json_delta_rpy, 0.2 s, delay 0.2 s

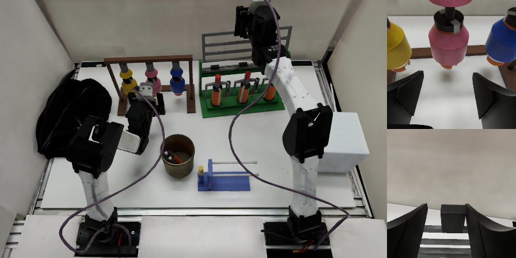R 638 -153 342, 99 13 -8, 13 -99 1, 53. L 487 193 105, 99 -7 -8, -7 -100 1, 73. Camera -178 14 954, 52 1 -85, 0 -100 -2

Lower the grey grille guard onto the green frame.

{"right": {"position": {"x": -0.4, "y": 0.9, "z": -0.4}, "rotation": {"roll": -0.1, "pitch": 0.3, "yaw": 0.3}, "grip": 0.57}}
